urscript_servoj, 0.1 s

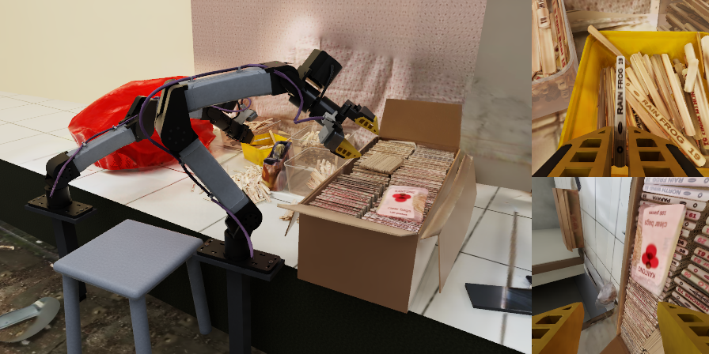R joints -43 55 63 -48 33 114, 133 -549 306, 9 -84 -54, -7 53 -84, 56. L joints -22 162 151 -25 3 2, 657 19 82, 72 -36 -59, -44 -90 0, 8. Camera -809 -776 614, 83 41 -38, 45 -90 0
servoj([-0.7583, 0.9667, 1.1037, -0.8371, 0.5802, 1.9906]) # right
rq_move(101) # right
servoj([-0.3901, 2.8285, 2.6274, -0.4381, 0.0546, 0.0392]) # left
rq_move(232) # left

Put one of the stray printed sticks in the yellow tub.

rq_move(100) # right
servoj([-0.3828, 2.8237, 2.6431, -0.3405, 0.0533, 0.0401]) # left
rq_move(255) # left
